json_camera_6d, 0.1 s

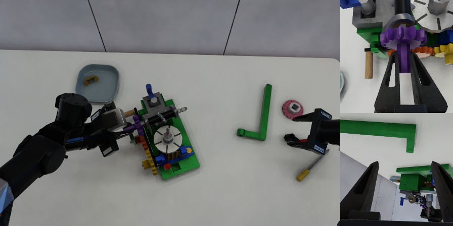R 334 50 828, -50 6 86, -30 93 -24, 66. L -108 41 798, 69 -10 72, 36 91 -22, 16. Camera 894, 0 -38 -93
{"right": {"position": [0.334, 0.050, 0.828], "rotation": [0.814, 0.374, 0.445, -0.296, 0.926, -0.235], "gripper": 0.066}, "left": {"position": [-0.108, 0.041, 0.798], "rotation": [0.627, -0.412, -0.661, 0.359, 0.906, -0.224], "gripper": 0.016}}

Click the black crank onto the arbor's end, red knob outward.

{"right": {"position": [0.362, 0.055, 0.841], "rotation": [0.777, 0.449, 0.442, -0.356, 0.892, -0.280], "gripper": 0.067}, "left": {"position": [-0.106, 0.040, 0.799], "rotation": [0.622, -0.407, -0.669, 0.352, 0.909, -0.225], "gripper": 0.000}}
